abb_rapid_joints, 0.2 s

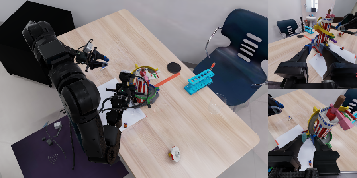R joints -3 34 -36 112 21 6 -30, 262 -15 176, 59 61 -54, 73 -68 3, 13. L joints -3 -59 59 73 -38 -14 -55, 257 165 166, 71 -70 -6, -70 -71 2, 20. Camera -98 -572 1094, 33 47 -82, 83 -56 1
T_ROB_R: MoveAbsJ [-3.3,34.1,-36.2,112.0,20.7,6.0,-29.7], vmax, fine, tool0;
T_ROB_R: g_MoveTo 13.0;
T_ROB_L: MoveAbsJ [-2.8,-59.3,59.2,73.4,-38.0,-14.2,-55.3], vmax, fine, tool0;
T_ROB_L: g_MoveTo 20.3;

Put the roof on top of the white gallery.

T_ROB_R: MoveAbsJ [-1.1,41.5,-32.7,110.7,24.4,13.0,-27.5], vmax, fine, tool0;
T_ROB_R: g_MoveTo 12.4;
T_ROB_L: g_MoveTo 21.5;
